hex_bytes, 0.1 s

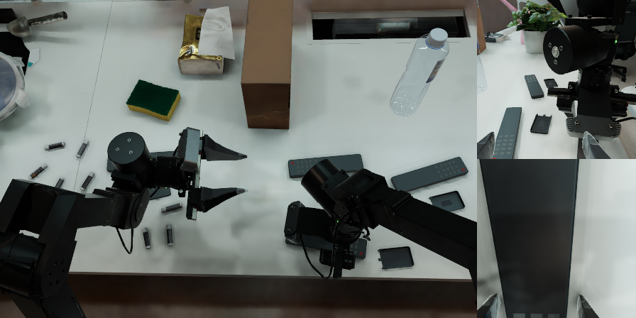R 137 851 224, 1 100 -2, 22 1 98, 54. L -41 710 311, 100 1 -3, -3 -2 -100, 57. Camera 864, -5 90 43, 100 6 0

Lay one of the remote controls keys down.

80380E7E37EE8007FBABE800800800800800800577
